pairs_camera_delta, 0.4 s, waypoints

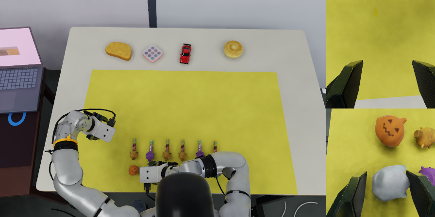R -48 227 943, -59 13 79, -2 -99 14, 46. L -215 75 941, 25 23 94, -44 89 -10, 54. Camera 972, 0 -43 -90

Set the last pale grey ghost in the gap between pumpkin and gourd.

R: position x=+2 y=-3 z=-9 rotation rx=+0.6 ry=+0.0 rz=+0.3 grip=+1 | L: position x=+0 y=+0 z=+0 grip=+1
